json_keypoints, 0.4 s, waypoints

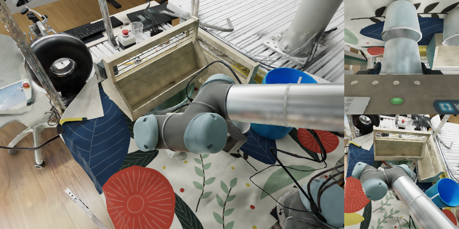R 306 -26 128, -13 -84 -53, 99 -16 0, 79. Camera 130 399 705, 47 -40 -79, -63 -77 1
{"arm": {"points": [321.7, 74.6, 191.5, 256.8, -18.5, 128.3, 354.7, -34.0, 128.5]}}

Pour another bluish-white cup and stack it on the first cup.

{"arm": {"points": [322.4, 74.7, 148.2, 277.9, -21.7, 85.4, 334.8, -30.7, 85.3]}}
